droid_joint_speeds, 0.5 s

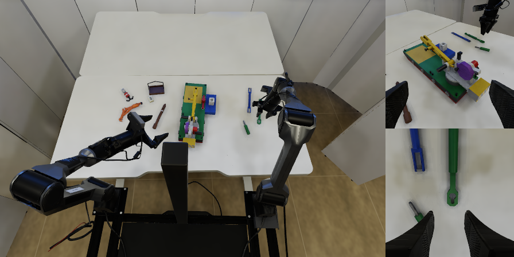R joints -11 121 -87 5 62 -3, 407 -353 73, 2 8 -100, -16 -98 -8, 36. L joints -20 64 -15 52 -33 -35, 246 123 199, 63 -69 -36, -73 -68 0, 99. Camera -198 -17 968, 50 0 -87, 3 -100 2

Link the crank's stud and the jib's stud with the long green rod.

[0.01, 0.00, 0.02, 0.00, -0.01, 0.00, 0.64, 0.00, 0.00, 0.00, 0.01, 0.01, -0.01, 0.00]
